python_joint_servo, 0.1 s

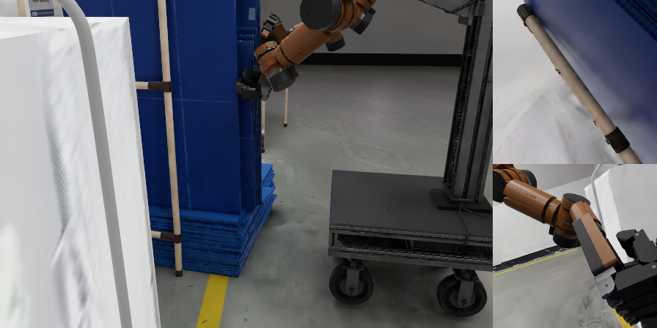R joints 127 -93 19 60 -34 -73 -3, 624 -77 963, 5 100 -8, -51 10 85, 141, tips -88 -47 166, -174 -199 126, -151 -223 122, -37 -91 43, -19 -109 36. L joints -117 -93 -91 27 -86 -53 46, 675 53 842, 100 -5 0, -5 -99 11, 0, tips -103 88 133, -84 93 128, -43 76 100, -37 91 43, -18 109 35. Torso joints 625. Base. Camera 315 1777 1162, 17 -92 -34, -98 -18 0
right.servo_j([2.209, -1.619, 0.334, 1.042, -0.597, -1.274, -0.044])
right.gripper.move(0.141)
right.move_thumb(-0.088, -0.047, 0.166)
right.move_index(-0.174, -0.199, 0.126)
right.move_middle(-0.151, -0.223, 0.122)
right.move_ring(-0.037, -0.091, 0.043)
right.move_little(-0.019, -0.109, 0.036)
left.servo_j([-2.046, -1.615, -1.582, 0.473, -1.502, -0.918, 0.810])
left.gripper.move(0.000)
left.move_thumb(-0.103, 0.088, 0.133)
left.move_index(-0.084, 0.093, 0.128)
left.move_middle(-0.043, 0.076, 0.100)
left.move_ring(-0.037, 0.091, 0.043)
left.move_little(-0.018, 0.109, 0.035)
torso.move(0.625)
base.move(0.000, 0.000, 0.000)

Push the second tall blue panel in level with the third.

right.servo_j([2.202, -1.616, 0.333, 1.056, -0.602, -1.285, -0.046])
right.gripper.move(0.140)
right.move_thumb(-0.090, -0.048, 0.166)
right.move_index(-0.175, -0.200, 0.125)
right.move_middle(-0.151, -0.223, 0.121)
right.move_ring(-0.038, -0.091, 0.042)
right.move_little(-0.018, -0.109, 0.036)
left.servo_j([-2.020, -1.612, -1.562, 0.533, -1.501, -0.912, 0.769])
left.move_index(-0.085, 0.094, 0.128)
left.move_middle(-0.043, 0.076, 0.099)
